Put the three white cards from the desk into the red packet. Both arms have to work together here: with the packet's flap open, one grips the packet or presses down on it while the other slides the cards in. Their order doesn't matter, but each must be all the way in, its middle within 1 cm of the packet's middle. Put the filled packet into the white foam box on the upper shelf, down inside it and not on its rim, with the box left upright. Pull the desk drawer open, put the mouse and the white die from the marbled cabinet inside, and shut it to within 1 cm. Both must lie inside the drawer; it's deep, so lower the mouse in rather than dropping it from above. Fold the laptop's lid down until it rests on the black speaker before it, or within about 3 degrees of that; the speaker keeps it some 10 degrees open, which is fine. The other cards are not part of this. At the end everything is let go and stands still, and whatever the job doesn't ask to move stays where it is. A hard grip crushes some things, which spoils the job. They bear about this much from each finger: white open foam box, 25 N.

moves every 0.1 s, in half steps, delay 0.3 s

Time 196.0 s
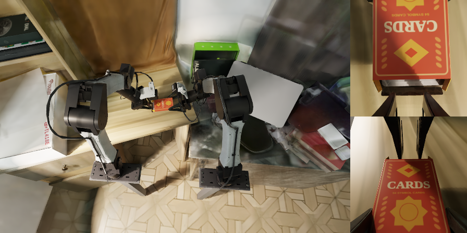C563 R493702371409540488489504599063 L472705369555584503509498400025

L501508497493500497500
L485506495493500500500
L466464495493502511513
L449422501495502522513
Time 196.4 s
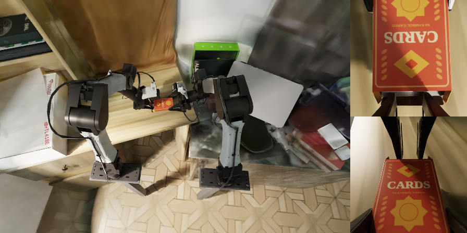C563 R493702371409540488489504599063 L473705369555584503509497400025

L443384525507504531521
L438364540519506535515
L454408535518506526508
L472456531517504516500
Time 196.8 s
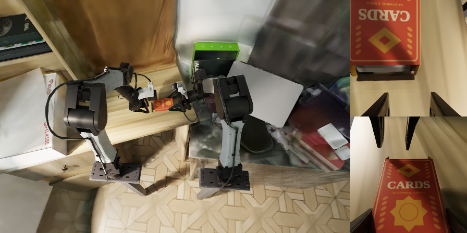C563 R493702371409540488489504599063 L467696364547588492510485402044

L486490520510502508500
L493494516506502506500
L497492514
L498492513
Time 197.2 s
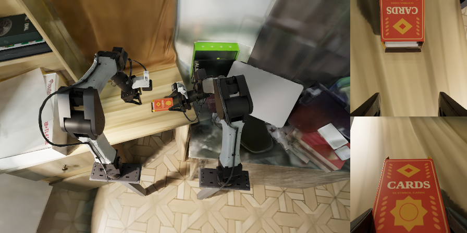C563 R493702371409540488489504599063 L462686367538592497510492401052

L499492514
L501494509
L501498506
hold
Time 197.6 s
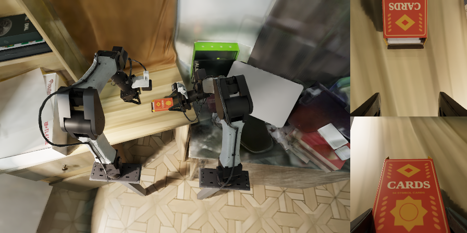C563 R493702371409540488489504599063 L461685368537593498509495401052

hold
hold
L502504499
L511524498498500492493
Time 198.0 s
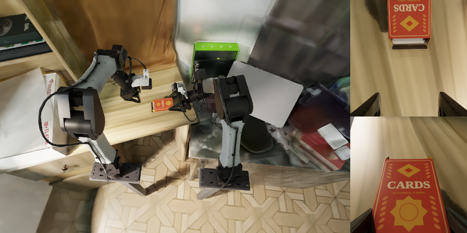C563 R493702371409540488489504599063 L461684369537593499509496401052

L519542500499500487493
L527560495497500480489
L533572482492500475492
L536570478491500473489
L538568477491500470492
